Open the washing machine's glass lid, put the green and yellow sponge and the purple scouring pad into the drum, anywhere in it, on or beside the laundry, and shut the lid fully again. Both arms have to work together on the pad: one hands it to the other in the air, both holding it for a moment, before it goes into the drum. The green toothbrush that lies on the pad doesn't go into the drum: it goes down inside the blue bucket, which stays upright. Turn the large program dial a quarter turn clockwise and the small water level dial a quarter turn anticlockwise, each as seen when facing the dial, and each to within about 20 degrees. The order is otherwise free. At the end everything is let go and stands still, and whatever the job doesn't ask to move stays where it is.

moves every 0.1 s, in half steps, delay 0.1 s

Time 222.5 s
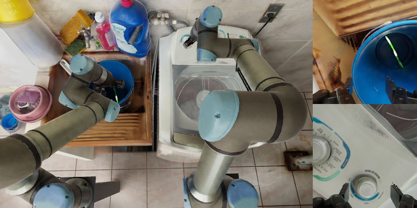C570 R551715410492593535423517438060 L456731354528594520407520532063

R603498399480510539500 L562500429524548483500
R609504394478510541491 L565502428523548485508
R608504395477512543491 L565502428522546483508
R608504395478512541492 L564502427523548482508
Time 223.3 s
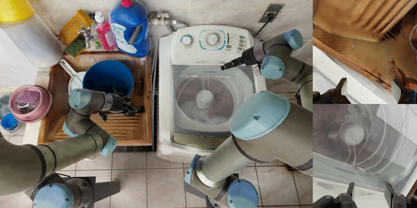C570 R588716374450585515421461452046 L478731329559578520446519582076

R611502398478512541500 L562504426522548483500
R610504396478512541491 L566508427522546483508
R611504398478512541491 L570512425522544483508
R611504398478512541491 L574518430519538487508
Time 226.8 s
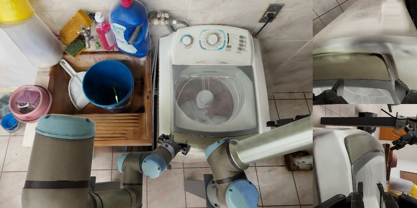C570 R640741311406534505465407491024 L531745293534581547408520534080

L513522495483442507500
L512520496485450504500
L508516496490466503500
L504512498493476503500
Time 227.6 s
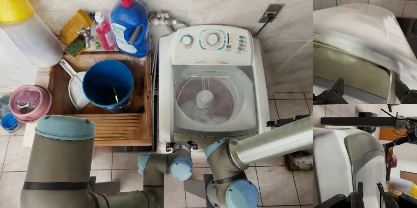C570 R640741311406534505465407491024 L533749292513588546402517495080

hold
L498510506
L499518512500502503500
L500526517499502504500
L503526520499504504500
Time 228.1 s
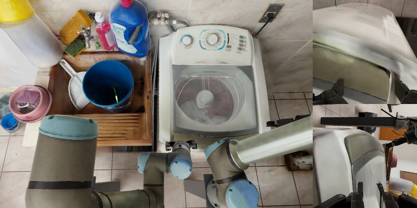C570 R640741311406534505465407491024 L533752293512588546401516496080

L503522517
L502518514
L503512507
L504508505
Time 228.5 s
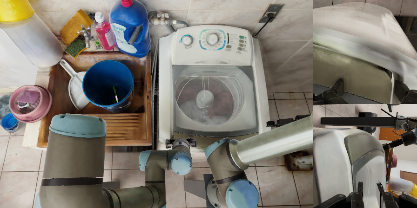C570 R640741311406534505465407491024 L533755296512588546401515497080

L503504502
L500502503
L499504502
L500500500
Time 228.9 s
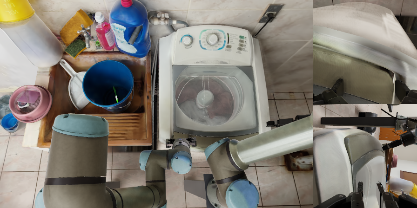C570 R640741311406534505465407491024 L533756296512588546401515497080

L500500500
L507494497
L508494499
L507494497
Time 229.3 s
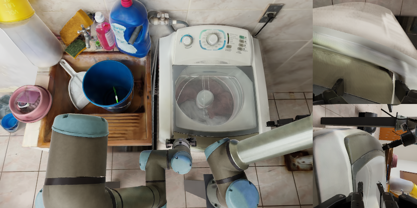C570 R640741311406534505465407491024 L534756296512588546401515497080

L503496500
L501498498
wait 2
L502500497
hold
L501502498
hold
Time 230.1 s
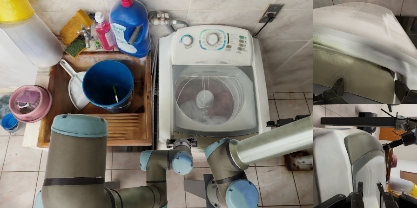C570 R640741311406534505465407491024 L534755296512588546401515497080

hold
L502502501
hold
L504500501
hold
L506498499
L506498499
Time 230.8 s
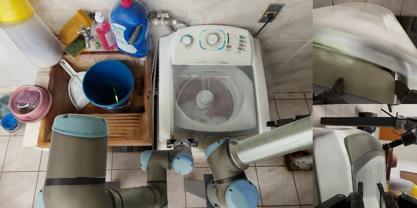C570 R640741311406534505465407491024 L535756296512588546401515497081

L507496500
L508496499
L508496499
L508496499
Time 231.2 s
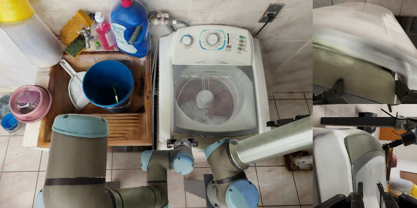C570 R640741311406534505465407491024 L535756296511588546401514497081

L508496499
L508496499
L507496500
L507496500
L508496499
L508496499
L508496499
L507496500
L508496499
L508496499
L508496499
L504496501
L502498501
L500498500
L497498500
hold
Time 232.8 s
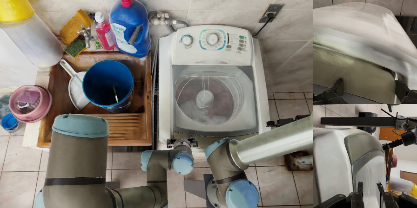C570 R640741311406534505465407491024 L534756296512588546401515497081

hold
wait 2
L498500499498502499500
L497502500
hold
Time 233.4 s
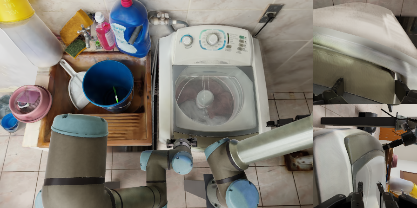C570 R640741311406534505465407491024 L534755296513588545401515498081

hold
L499502502
hold
L502502501
hold
L506500499
L506498499
L507498500
L506498499
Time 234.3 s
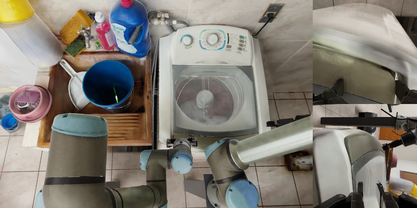C570 R640741311406534505465407491024 L534756296513588545401515498081

L508498499
L508496499
L508496499
L508496499
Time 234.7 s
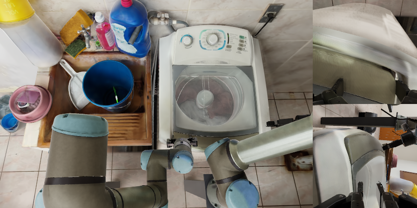C570 R640741311406534505465407491024 L535756296512589545401514498081

L508496499
L508496499
L508496499
L508496499
L508496499
L508496499
L508496499
L508496499
L508496499
L508496499
L508496499
L506498499
L503498500
L501500498
L500500500
L500502500
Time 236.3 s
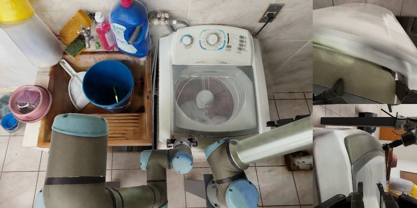C570 R640741311406534505465407491024 L534756296513588545401515498081

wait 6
L503498500
L504498501
L506498499
L507496500
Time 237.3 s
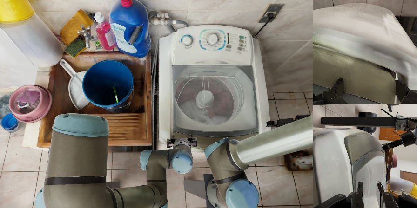C570 R640741311406534505465407491024 L535756296512588545401515498081

L507496500
L510496500
L510494500
L511494498
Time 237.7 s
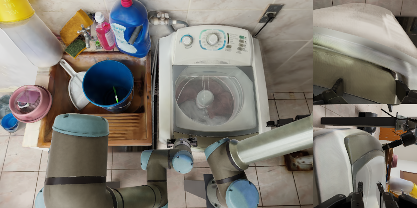C570 R640741311406534505465407491024 L535756296512589545401514498081

L511492498
L511490498
L511490498
L513488499498500499500
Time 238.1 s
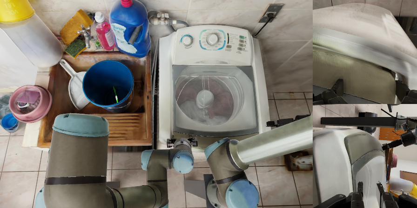C570 R640741311406534505465407491024 L535756296511589545401514498081

L513488499
L513486499
L513486499
L513486499
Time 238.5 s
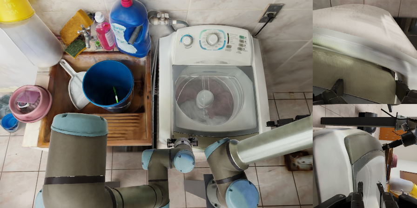C570 R640741311406534505465407491024 L534756296510589544401513498081

L513486499498500496500
L513484499
L513484499
L513486499
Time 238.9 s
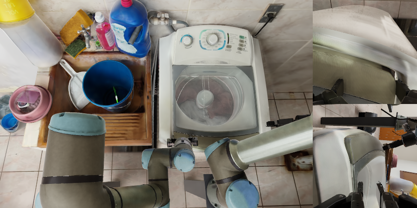C570 R640741311406534505465407491024 L534755296510590543401513497081

L513488499
L513490499
L513490499
L513490499
L513490499
L513490499
L513490499
L513490499
L513490499
L513490499
L513490499
L513490499
L513488499
L513486499
L513486499
L513486499498502496500
L513486499
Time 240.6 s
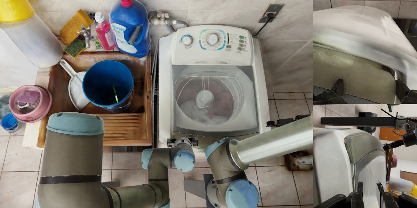C570 R640741311406534505465407491024 L534754296510590543401513497081

L513484499
L513484499
L513484499
L513486499
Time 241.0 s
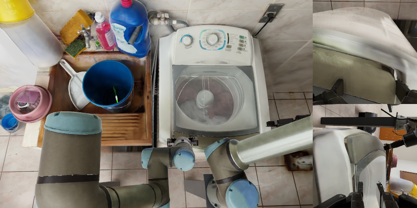C570 R640741311406534505465407491024 L534754296511590542401513498081

L512486501
L512484501498500496500
L513484499
L513484499
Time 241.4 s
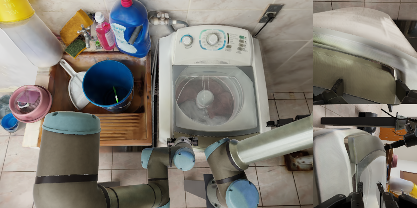C570 R640741311406534505465407491024 L534753296511591541401513498081

L512486501
L512486501
L512486501
L512486501
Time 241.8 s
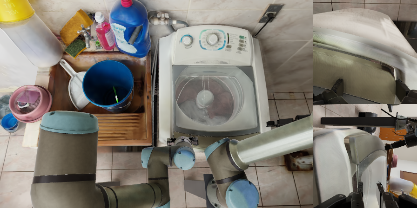C570 R640741311406534505465407491024 L535752296511591540401513498081

L512486501
L512488501
L512488501
L512490501
L512490501
L512490501
L512490501
L512490501
L512490501
L512490501
L512490501
L512490501
L512488501
L512486501
L512486501500500497500
L512486501
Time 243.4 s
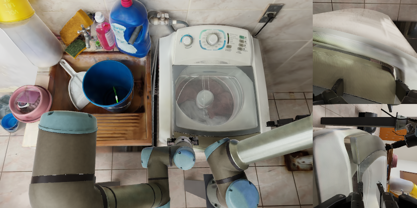C570 R640741311406534505465407491024 L534752295511591540401513498081

L512486501
L512484501498500496500
L512484501
L512486501
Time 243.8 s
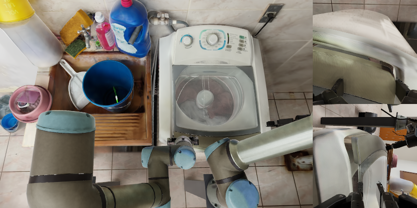C570 R640741311406534505465407491024 L534751295511592539401513497081

L512486501
L512486501
L512484501
L512484501
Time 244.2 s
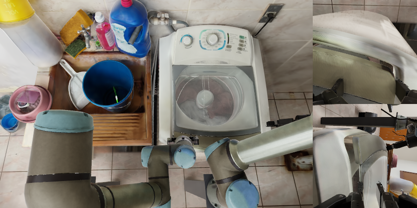C570 R640741311406534505465407491024 L534750295511592539401513497081

L512484501498500496500
L512486501
L512486501
L512486501
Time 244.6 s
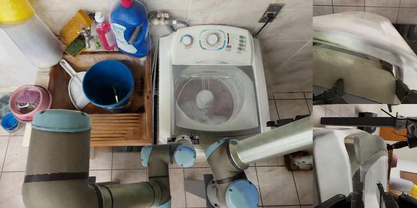C570 R640741311406534505465407491024 L535750295511592538401513497081

L512484501
L512484501
L512484501
L512486501
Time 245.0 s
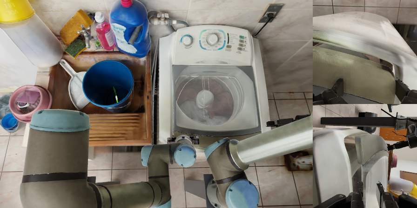C570 R640741311406534505465407491024 L535749295511592537401513497081

L512486501
L512488501
L512488501
L512490501
L512490501
L512490501
L512488501
L512488501
L512490501
L512490501
L512490501
L512490501
L512490501
R490508500 L512490501
R482516502 L512490501
R472522505 L512490501
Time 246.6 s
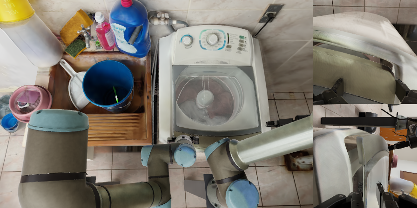C570 R638742311406534505465407491024 L535748295511592537401513497081

R471524506 L512490501
R472516505 L512490501
R476508503 L512490501
R479500502 L512490501
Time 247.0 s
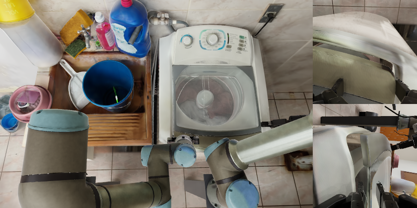C570 R634745312406534505465407491024 L535748295511592537401513497081

R480500501 L512490501
R482500502 L512490501
R483500500 L512490501
R489498502 L512490501
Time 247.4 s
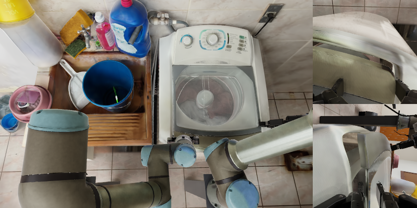C570 R630745312406534505465407491024 L535748295511592537401513497081

R494498501 L512490501
L512490501
L512490501
L512490501
L512490501
L512490501
L512490501
L512490501
L512490501
L512490501
L512490501
L512490501
L509492501
R498498499 L503494502
L499496502
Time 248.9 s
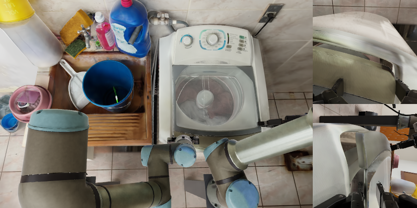C570 R630745312406534505465407491024 L535748295511592538401513497081

L495500504
L489504502
L486506502
L477488501
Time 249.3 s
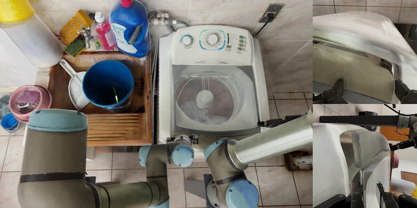C570 R630745312406535505465407491024 L533749295512592538401514497081

L472470502
L442436503498500499507
L417420503498500499507
R500492500497500500500 L387414508500500500507
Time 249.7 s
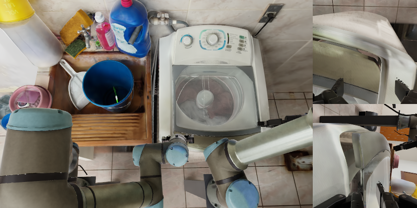C570 R630745312406534505465407491024 L524740296513592537401515497088

R500486500 L377424511
R500478500493500500500 L366428516
R500472500490500500500 L366428516
R499464502486500500500 L363434521497502500500
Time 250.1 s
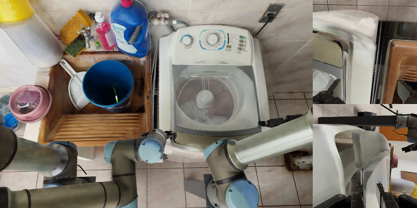C570 R630742312406534504465406495024 L500726298512592538401514497088

R499458502486500500500 L361440524
R498454503484498498500 L359450530493506503500
R497452505483500500500 L358458535492508504500
R497448508483500503500 L358470545491512506500
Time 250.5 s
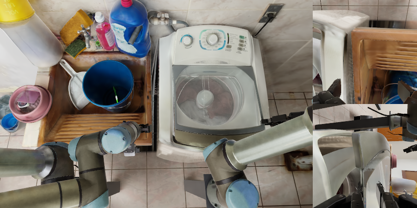C570 R630734312406535500465406504024 L475716303512593534401513500088

R496446509482500505500 L358476549490512508500
R495444511481500509500 L357482553488514506500
R496444512480502511500 L357480553488514506500
R496440517479502512500 L359480555488514506500
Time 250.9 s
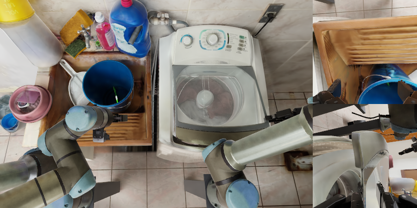C570 R629725313405532497468406514024 L452713312511596527401510507088

R495440518479502512500 L360480553488514506500
R495438521478502511500 L360480553488514506500
R495438524476504513500 L358482552488514506500
R496434527476504513500 L357482553487514508500
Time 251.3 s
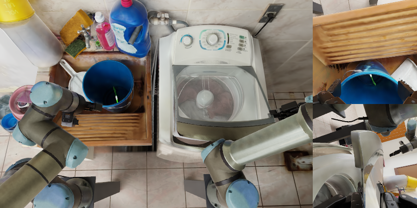C570 R629713317403524495476407529024 L422709323509598518401506516088

R495434531475504514500 L357482553487514508500
R496432537475504514500 L360480553488514506500
R497434539474506513500 L360480553488514506500
R498432545474508513500 L358480552488516506500
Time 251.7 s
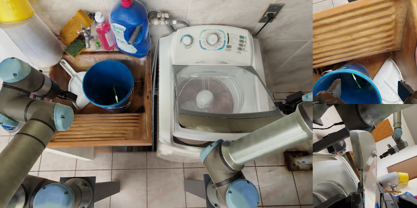C570 R629700322401514494485411544024 L396706332506599510403503525088

R497432549472508512500 L357482553488516506500
R498432555471508514500 L361494548490514508500
R497434559471508514500 L364506544490512508500
R498436562469510513500 L375532532492508504500
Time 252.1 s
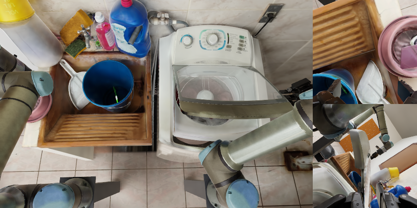C570 R629689330400506497493419558024 L374704341502600503405501533088

R497438567469510513500 L385548524493506503500
R498444569469512513500 L405568514
R498448569469512513500 L415574509
R500452573470514511500 L430578502
